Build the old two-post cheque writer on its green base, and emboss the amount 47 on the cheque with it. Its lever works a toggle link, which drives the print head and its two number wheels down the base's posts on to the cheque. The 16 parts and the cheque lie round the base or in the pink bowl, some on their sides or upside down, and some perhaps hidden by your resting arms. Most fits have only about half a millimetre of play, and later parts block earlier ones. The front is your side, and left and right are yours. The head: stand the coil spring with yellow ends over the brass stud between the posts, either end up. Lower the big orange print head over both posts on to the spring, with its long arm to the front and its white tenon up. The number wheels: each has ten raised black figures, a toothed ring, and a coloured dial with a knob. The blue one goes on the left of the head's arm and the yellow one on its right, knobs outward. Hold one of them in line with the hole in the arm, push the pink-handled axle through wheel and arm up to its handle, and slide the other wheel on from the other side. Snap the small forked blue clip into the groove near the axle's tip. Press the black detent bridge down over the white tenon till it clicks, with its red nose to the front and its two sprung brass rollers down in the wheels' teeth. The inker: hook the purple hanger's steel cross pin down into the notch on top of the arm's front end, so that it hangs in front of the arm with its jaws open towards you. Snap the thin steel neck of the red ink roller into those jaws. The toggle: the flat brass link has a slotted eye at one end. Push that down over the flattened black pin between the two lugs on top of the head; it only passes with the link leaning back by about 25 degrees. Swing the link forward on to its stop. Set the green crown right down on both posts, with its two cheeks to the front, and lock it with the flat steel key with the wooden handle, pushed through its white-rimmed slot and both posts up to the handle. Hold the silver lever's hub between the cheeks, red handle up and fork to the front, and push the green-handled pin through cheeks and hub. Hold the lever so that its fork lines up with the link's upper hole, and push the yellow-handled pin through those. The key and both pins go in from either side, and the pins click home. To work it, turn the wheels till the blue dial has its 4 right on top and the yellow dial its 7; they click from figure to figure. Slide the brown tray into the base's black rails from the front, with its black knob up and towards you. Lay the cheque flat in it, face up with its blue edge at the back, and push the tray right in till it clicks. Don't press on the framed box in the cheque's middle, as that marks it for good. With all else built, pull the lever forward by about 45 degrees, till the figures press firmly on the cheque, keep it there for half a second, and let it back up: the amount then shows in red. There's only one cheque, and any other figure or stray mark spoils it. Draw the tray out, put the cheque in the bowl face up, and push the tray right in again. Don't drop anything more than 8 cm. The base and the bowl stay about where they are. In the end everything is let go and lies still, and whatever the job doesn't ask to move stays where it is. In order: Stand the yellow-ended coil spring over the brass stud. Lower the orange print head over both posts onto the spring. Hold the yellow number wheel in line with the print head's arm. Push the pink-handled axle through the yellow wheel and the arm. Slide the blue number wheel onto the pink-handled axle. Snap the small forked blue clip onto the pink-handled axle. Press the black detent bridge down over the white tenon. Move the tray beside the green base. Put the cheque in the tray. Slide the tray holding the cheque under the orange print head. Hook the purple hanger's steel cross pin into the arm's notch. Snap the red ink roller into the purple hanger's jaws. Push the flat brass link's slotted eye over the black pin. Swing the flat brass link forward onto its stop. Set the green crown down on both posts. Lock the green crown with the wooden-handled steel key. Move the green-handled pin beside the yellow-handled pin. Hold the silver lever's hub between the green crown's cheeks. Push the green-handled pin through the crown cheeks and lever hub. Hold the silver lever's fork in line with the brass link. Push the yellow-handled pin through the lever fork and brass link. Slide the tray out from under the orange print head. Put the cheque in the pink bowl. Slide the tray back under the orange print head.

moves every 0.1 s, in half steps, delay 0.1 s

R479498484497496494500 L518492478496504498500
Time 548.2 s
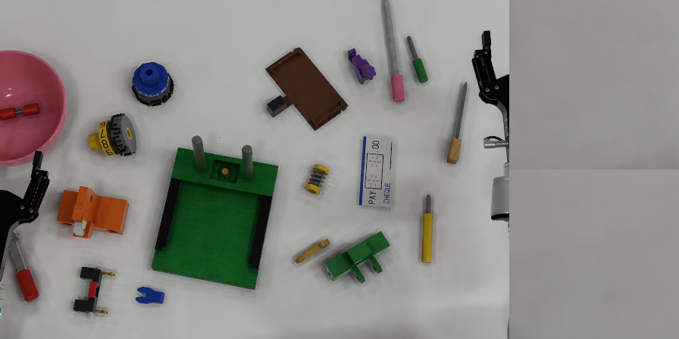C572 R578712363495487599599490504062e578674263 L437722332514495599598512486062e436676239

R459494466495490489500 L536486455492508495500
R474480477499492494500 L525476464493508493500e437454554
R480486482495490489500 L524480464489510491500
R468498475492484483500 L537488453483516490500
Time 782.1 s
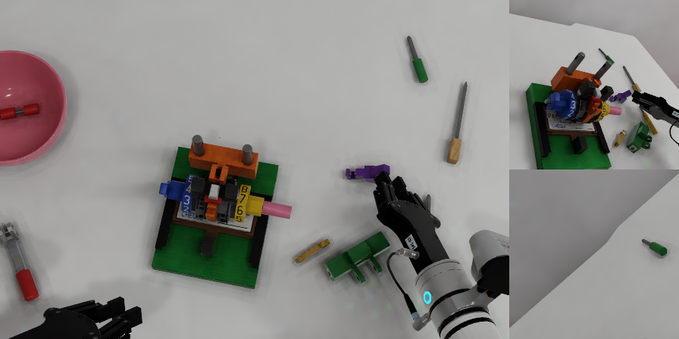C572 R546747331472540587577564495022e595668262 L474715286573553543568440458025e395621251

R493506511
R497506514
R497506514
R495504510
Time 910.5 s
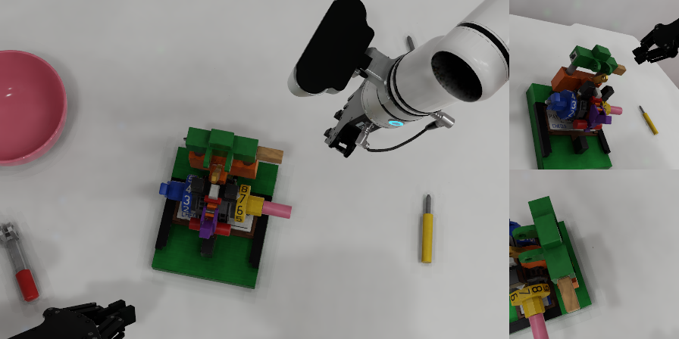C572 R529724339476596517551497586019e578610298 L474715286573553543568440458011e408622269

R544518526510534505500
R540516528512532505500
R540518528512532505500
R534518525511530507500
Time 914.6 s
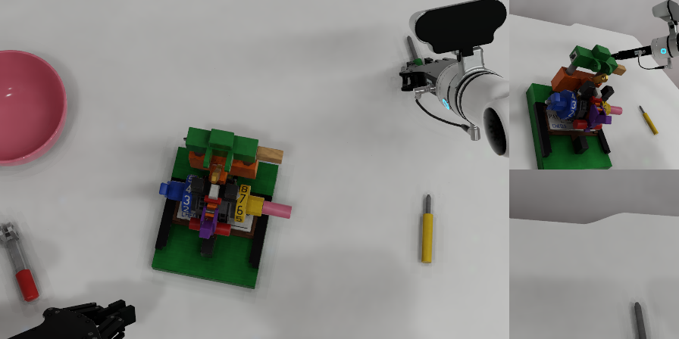C572 R559755372487583554597500524015e579650289 L474715286573553543568440458011e408622269

R504500498500502500490
R502500500500498498490
R502500500500498500490
hold
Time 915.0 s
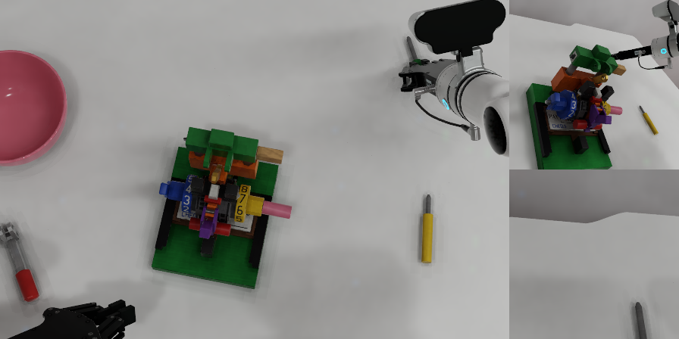C572 R559755372487583554597500524011e580650289 L474715286573553543568440458011e408622269

hold
hold
hold
R500476498
R500452498500502500490
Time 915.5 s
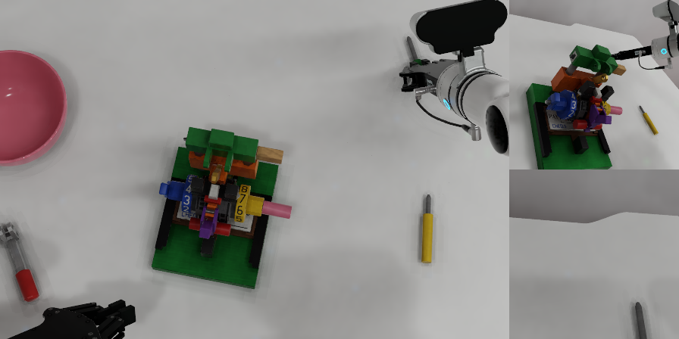C572 R559755371486584553597501523011e579648289 L474715286573553543568440458011e408622269

R490454497500500496490
R489470491502502496490
R473482467490504497490
R478504454490502497490
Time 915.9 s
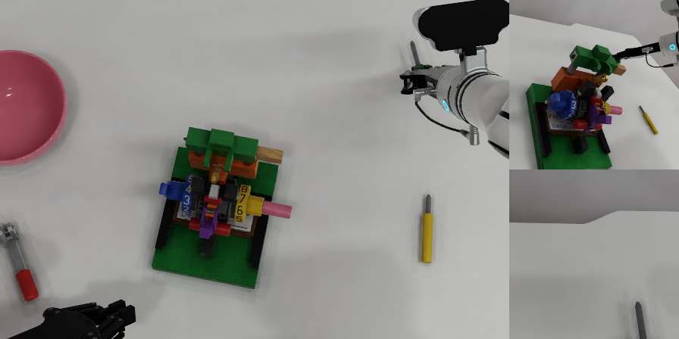C572 R558750366489586550599502517011e578636296 L474715286573553543568440458011e408622269

R487492489508500499490e549516487
R499486510515498495490e572530479
R503472512516504496490e566522478
R508478483511518495490e544514486
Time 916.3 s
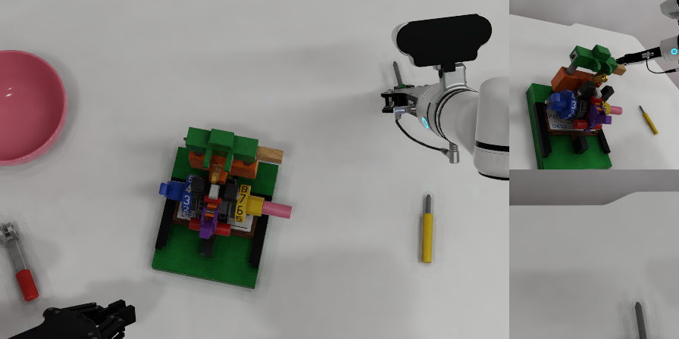C572 R553749361490586550599503515011e580635295 L474715286573553543568440458011e408622269

R487496445500522496491
R481502446496518498491
R482500454496524498491
R482500454498532498491
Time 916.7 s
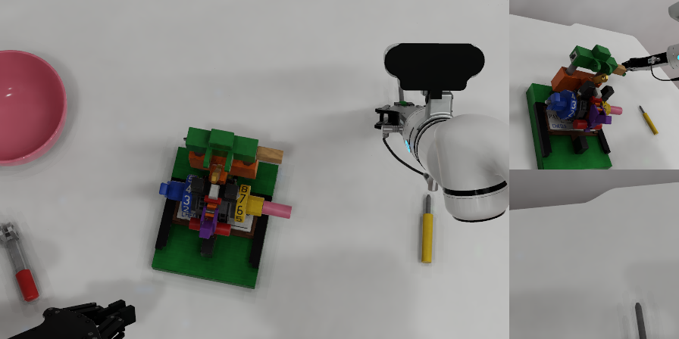C572 R552748353500586552600501498011e583637294 L474715286573553543568440458011e408622269

R472500453498534500491
R476502458498534500491
R480500462498534498491
R480500462500534498491
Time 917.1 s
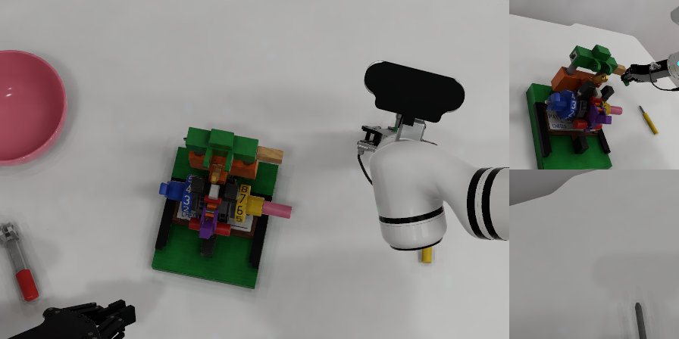C572 R549748344514586548596500472011e575641294 L474715286573553543568440458011e408622269

R478500460502534498491
R476502456502534498491
R471502445502532498491
R468500437502530498490
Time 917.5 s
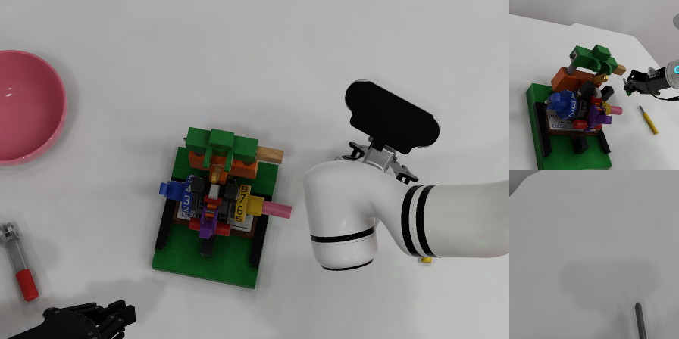C572 R545748336528585544585500447011e565646292 L474715286573553543568440458011e408622269

R476500456502518498490
R478500460502512498490
R482500458502514498490
R476502456502510498490e457502490
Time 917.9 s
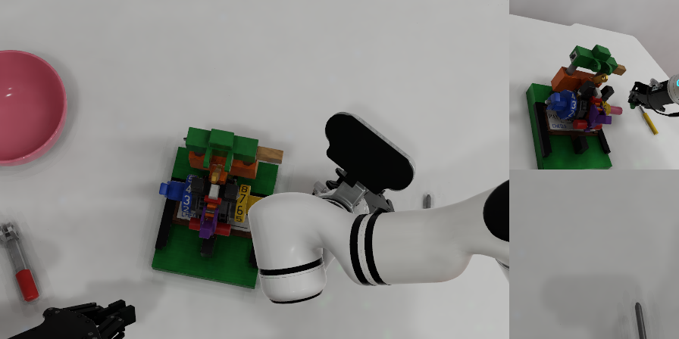C572 R541748326535584541576500435011e556649290 L474715286573553543568440458011e408622269

R481500466502510498490e463498490
R482498474502506498490
R489498485
R493506489500502500490
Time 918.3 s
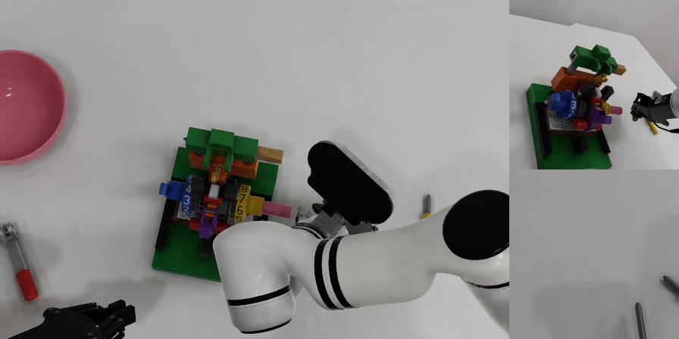C572 R538748319539583539571500430011e549650288 L474715286573553543568440458011e408622269

R495508491
R493512489500504500490
R493512491
R493512489
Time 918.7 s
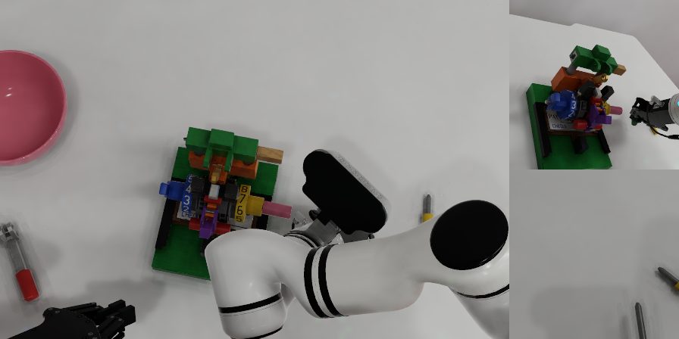C572 R537750317540583539570500428011e547651286 L474715286573553543568440458011e408622269

R493512489502502500490e482498494
R496508496e484494498
R494502499
hold
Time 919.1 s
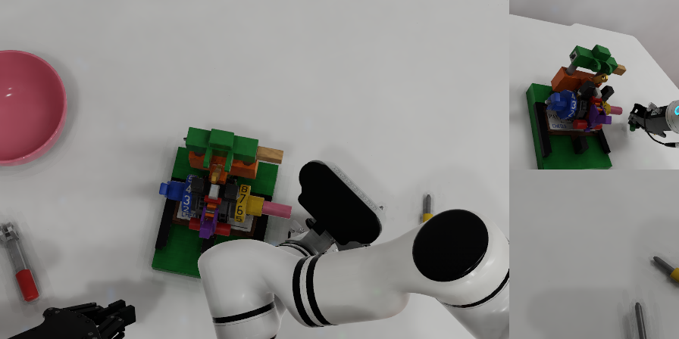C572 R536752315541583538569500427011e545652285 L474715286573553543568440458011e408622269

hold
hold
R498504502
R498510502
R498512500
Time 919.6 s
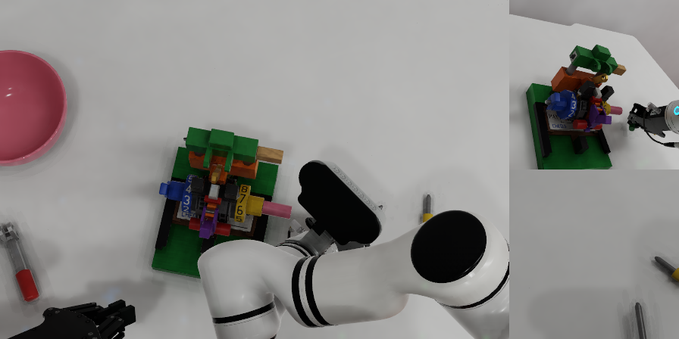C572 R536752316540583539569500427011e544652284 L474715286573553543568440458011e408622269

R500512500
R500512500
R500512500
R498508500
